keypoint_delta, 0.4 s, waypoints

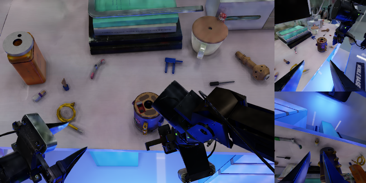R 90 618 215, -8 97 22, -95 -1 -30, 33. L -135 522 178, 73 34 60, 63 0 -77, 61. Camera 682, -1 88 48, 100 1 0

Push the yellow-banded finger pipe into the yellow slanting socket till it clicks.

R504513501494498505503498508 L500500500497500503503500496
